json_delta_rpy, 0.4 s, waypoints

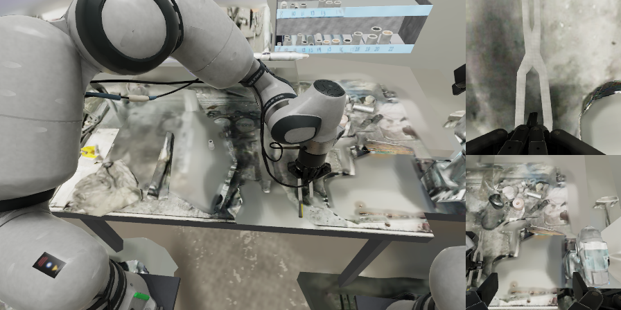R 350 -389 390, 49 -2 -87, 1 -100 2, 89. L 392 -129 13, 0 0 -100, 1 -100 0, 0. Camera -100 1 699, 65 12 -75, 11 -99 -7

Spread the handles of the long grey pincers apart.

{"left": {"position": {"x": 0.5, "y": -0.4, "z": -0.1}, "rotation": {"roll": 0.0, "pitch": -0.1, "yaw": 0.0}, "grip": 0.35}}
